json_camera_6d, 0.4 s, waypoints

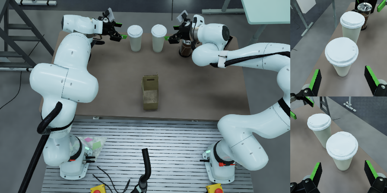R 139 -361 1248, -69 -21 70, 59 -73 35, 89. L -122 -376 1262, 81 -6 59, 35 85 -40, 89. Camera 1164, 0 -43 -90
{"right": {"position": [0.139, -0.361, 1.248], "rotation": [-0.433, -0.651, -0.624, 0.586, -0.729, 0.355], "gripper": 0.089}, "left": {"position": [-0.122, -0.376, 1.262], "rotation": [0.475, -0.527, -0.705, 0.349, 0.848, -0.398], "gripper": 0.089}}

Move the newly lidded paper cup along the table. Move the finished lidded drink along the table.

{"done": true}
